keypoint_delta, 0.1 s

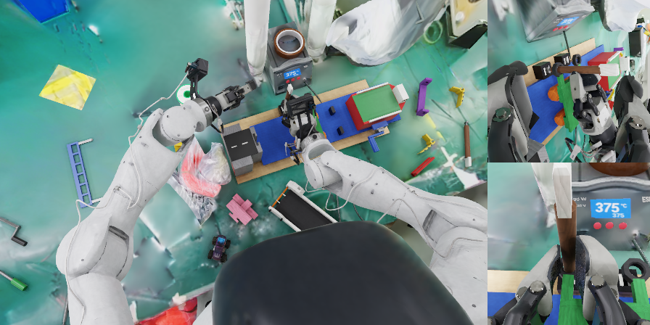R 133 938 398, -36 25 90, 93 2 36, 12. L 0 859 395, 67 45 59, 56 -83 0, 70. Camera 1044, 0 98 22, 100 0 0

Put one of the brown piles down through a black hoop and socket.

R500503498510503504486503495 L500500500503496500498504500
